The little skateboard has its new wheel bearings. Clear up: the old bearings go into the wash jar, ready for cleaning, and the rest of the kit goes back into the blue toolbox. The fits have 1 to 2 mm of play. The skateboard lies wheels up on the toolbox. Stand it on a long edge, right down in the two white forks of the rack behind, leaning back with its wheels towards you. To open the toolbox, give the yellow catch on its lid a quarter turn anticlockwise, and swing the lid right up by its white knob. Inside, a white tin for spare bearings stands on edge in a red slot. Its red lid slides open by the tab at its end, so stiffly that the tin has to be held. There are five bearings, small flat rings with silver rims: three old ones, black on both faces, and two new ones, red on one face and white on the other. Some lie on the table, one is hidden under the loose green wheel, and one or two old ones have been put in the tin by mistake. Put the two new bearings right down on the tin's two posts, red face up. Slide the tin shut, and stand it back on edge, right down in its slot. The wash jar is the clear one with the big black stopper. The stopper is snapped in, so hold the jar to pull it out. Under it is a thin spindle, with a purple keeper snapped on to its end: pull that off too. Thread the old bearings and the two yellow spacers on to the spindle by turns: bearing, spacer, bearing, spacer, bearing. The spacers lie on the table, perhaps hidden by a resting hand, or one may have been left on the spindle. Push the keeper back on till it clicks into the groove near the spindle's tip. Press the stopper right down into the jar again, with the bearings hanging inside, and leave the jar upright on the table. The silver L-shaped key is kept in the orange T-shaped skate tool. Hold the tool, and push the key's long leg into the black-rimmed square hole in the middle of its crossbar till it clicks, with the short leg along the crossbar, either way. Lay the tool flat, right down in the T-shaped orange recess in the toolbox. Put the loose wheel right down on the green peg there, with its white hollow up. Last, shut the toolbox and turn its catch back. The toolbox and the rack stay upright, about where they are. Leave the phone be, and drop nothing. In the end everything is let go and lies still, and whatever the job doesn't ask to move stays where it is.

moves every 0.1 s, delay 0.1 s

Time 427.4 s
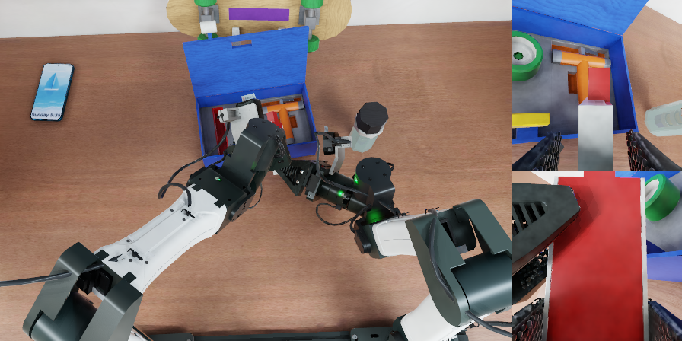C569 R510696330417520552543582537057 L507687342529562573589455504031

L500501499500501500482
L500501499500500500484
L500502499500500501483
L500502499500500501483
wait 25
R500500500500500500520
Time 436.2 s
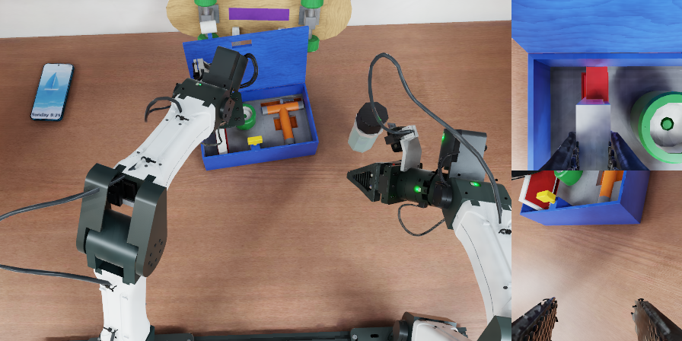C569 R546690322435562544576557531048 L478704363493590544599501514018

L500507499
L500504500
L500503500
L500503500
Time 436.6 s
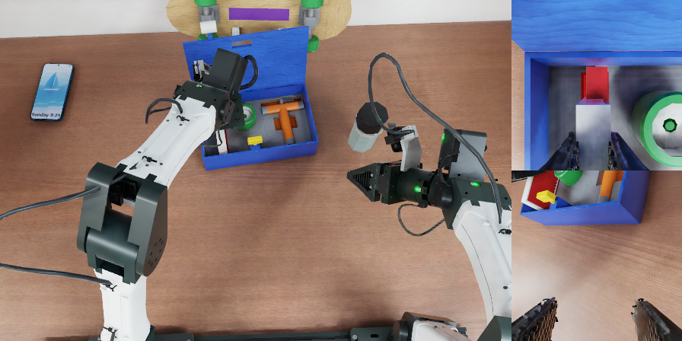C569 R546690322435562544576557531047 L478705363493590543599501514018

L501503500
L501502500
hold
hold
hold
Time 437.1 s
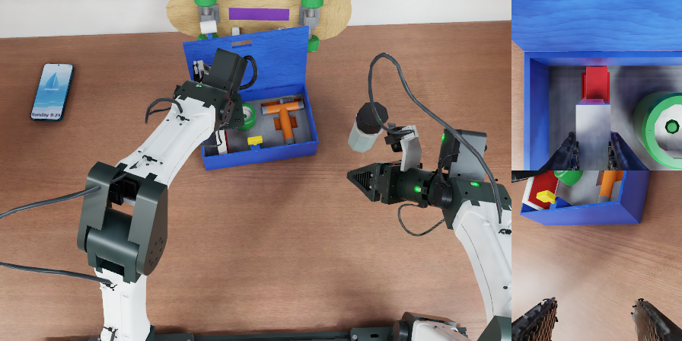C569 R546690322435562544576557531047 L478706363493590543599501514018

hold
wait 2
L501501498
L502504497
L502507495
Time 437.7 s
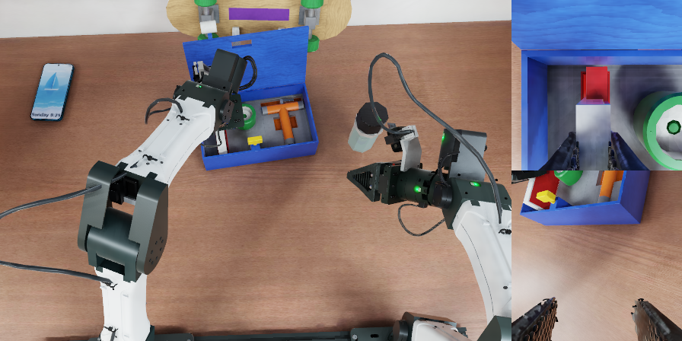C569 R546690322435562544576557531047 L478707363493590542599501514018

L502507494
L502506493
L502505495
L501505497
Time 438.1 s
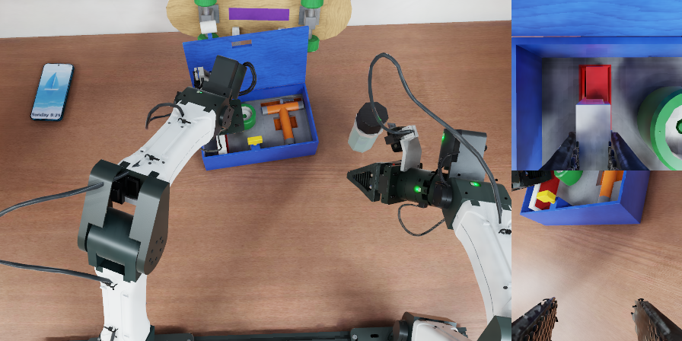C569 R546690322435562544576557531047 L478710362494590542599500514018

L501506498
L501505498
L501504498
L501503498
